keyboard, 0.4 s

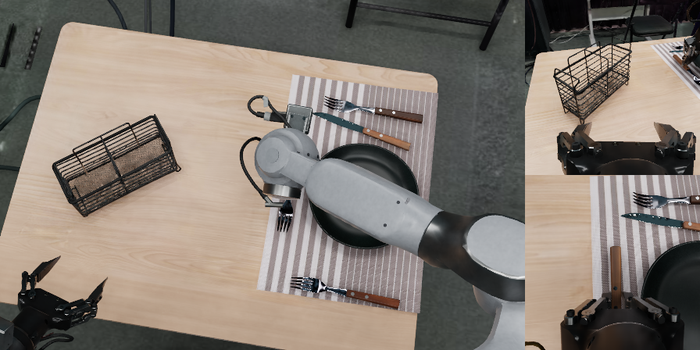R 62 1256 446, 8 96 28, 98 -3 -19, 14. L -300 1131 225, 34 60 73, 91 -3 -41, 88. Camera 1285, 0 95 33, 100 0 0

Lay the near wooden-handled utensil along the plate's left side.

R> f10 x14
